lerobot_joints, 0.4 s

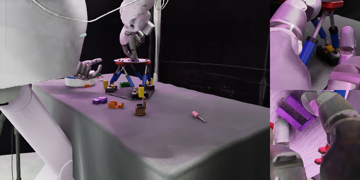R joints 114 -40 -33 112 -127 10 6, 412 -42 170, 38 -12 -92, -39 -92 -4, 28, tips -50 -79 196, -47 -112 194, -27 -78 95, -8 -80 90, 11 -87 79. L joints 64 -66 -23 110 61 21 -23, 298 77 149, 51 -69 52, -45 -73 -52, 33, tips -52 74 194, -50 117 194, -30 81 94, -8 84 90, 10 90 79. Camera -225 -891 267, 58 78 -22, 80 -60 0
{"right_j1.pos": 113.7, "right_j2.pos": -39.9, "right_j3.pos": -32.7, "right_j4.pos": 111.8, "right_j5.pos": -126.8, "right_j6.pos": 9.5, "right_j7.pos": 5.6, "right_grip.pos": 29, "right_thumb_x.pos": -50.1, "right_thumb_y.pos": -78.6, "right_thumb_z.pos": 195.7, "right_index_x.pos": -46.9, "right_index_y.pos": -112.4, "right_index_z.pos": 194.5, "right_middle_x.pos": -26.8, "right_middle_y.pos": -78.5, "right_middle_z.pos": 95.3, "right_ring_x.pos": -7.6, "right_ring_y.pos": -80.5, "right_ring_z.pos": 89.6, "right_little_x.pos": 11.1, "right_little_y.pos": -87.3, "right_little_z.pos": 79.4, "left_j1.pos": 64.1, "left_j2.pos": -65.8, "left_j3.pos": -23.0, "left_j4.pos": 109.7, "left_j5.pos": 61.3, "left_j6.pos": 21.3, "left_j7.pos": -23.3, "left_grip.pos": 35, "left_thumb_x.pos": -51.5, "left_thumb_y.pos": 73.6, "left_thumb_z.pos": 194.1, "left_index_x.pos": -50.2, "left_index_y.pos": 116.9, "left_index_z.pos": 194.2, "left_middle_x.pos": -29.5, "left_middle_y.pos": 81.1, "left_middle_z.pos": 93.9, "left_ring_x.pos": -7.7, "left_ring_y.pos": 83.8, "left_ring_z.pos": 90.0, "left_little_x.pos": 9.9, "left_little_y.pos": 89.6, "left_little_z.pos": 79.0}

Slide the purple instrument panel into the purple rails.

{"right_j1.pos": 113.7, "right_j2.pos": -39.9, "right_j3.pos": -32.7, "right_j4.pos": 111.8, "right_j5.pos": -126.8, "right_j6.pos": 9.5, "right_j7.pos": 5.6, "right_grip.pos": 32, "right_thumb_x.pos": -50.0, "right_thumb_y.pos": -78.8, "right_thumb_z.pos": 195.6, "right_index_x.pos": -46.8, "right_index_y.pos": -112.0, "right_index_z.pos": 194.3, "right_middle_x.pos": -26.8, "right_middle_y.pos": -78.5, "right_middle_z.pos": 95.3, "right_ring_x.pos": -7.7, "right_ring_y.pos": -80.5, "right_ring_z.pos": 89.6, "right_little_x.pos": 11.1, "right_little_y.pos": -87.3, "right_little_z.pos": 79.4, "left_j1.pos": 66.8, "left_j2.pos": -62.2, "left_j3.pos": -25.3, "left_j4.pos": 109.1, "left_j5.pos": 66.8, "left_j6.pos": 16.6, "left_j7.pos": -23.8, "left_grip.pos": 37, "left_thumb_x.pos": -51.2, "left_thumb_y.pos": 74.2, "left_thumb_z.pos": 193.9, "left_index_x.pos": -50.2, "left_index_y.pos": 116.7, "left_index_z.pos": 194.2, "left_middle_x.pos": -29.6, "left_middle_y.pos": 81.2, "left_middle_z.pos": 93.8, "left_ring_x.pos": -7.7, "left_ring_y.pos": 83.8, "left_ring_z.pos": 90.0, "left_little_x.pos": 9.9, "left_little_y.pos": 89.6, "left_little_z.pos": 79.0}
